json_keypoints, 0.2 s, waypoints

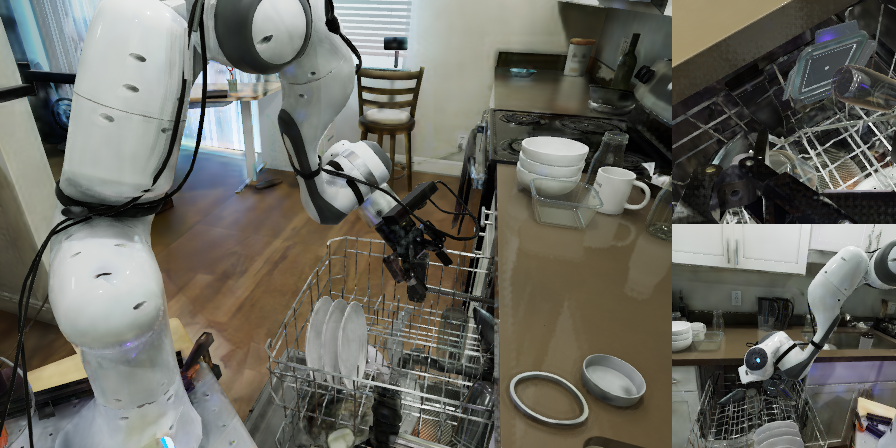R 575 -48 -33, 29 -70 -66, -96 -17 -24, 89. Camera -30 -507 493, 52 71 -48, 81 -59 1
{"arm": {"points": [540.3, 35.9, 46.3, 626.9, -38.5, -19.3, 523.0, -56.7, -45.7]}}

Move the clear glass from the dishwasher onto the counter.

{"arm": {"points": [570.4, 59.9, 24.1, 651.6, -7.5, -54.9, 546.6, -34.5, -64.8]}}
